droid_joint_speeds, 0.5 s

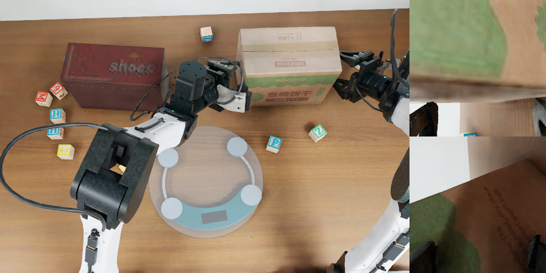R joints -23 120 73 7 -54 74, 508 -310 107, 72 58 -38, -48 2 -88, 67. L joints -26 126 73 30 19 77, 497 -57 89, 63 -68 -37, -51 0 -86, 68. Camera 34 30 895, 36 -1 -93, -4 -100 0

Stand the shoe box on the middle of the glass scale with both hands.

[-0.20, -0.62, -0.77, -0.05, -0.13, -0.94, 0.29, -0.18, -0.53, -0.88, 0.40, -0.24, -0.77, 0.29]
